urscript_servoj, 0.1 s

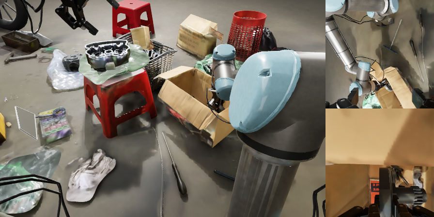R joints 89 -73 105 -133 -98 -44, 606 -223 131, 19 -14 -97, -65 72 -23, 23. L joints 78 -99 77 -80 -134 -17, 415 166 571, 0 -71 -71, -1 71 -71, 88. Camera -123 -3 759, 75 4 -66, 5 -100 1
servoj([1.5496, -1.2819, 1.8360, -2.3219, -1.7048, -0.7726]) # right
rq_move(189) # right
servoj([1.3608, -1.7251, 1.3373, -1.3903, -2.3340, -0.2951]) # left
rq_move(0) # left

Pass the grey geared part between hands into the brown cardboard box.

servoj([1.5485, -1.2788, 1.8458, -2.3312, -1.7028, -0.7738]) # right
rq_move(255) # right
rq_move(1) # left
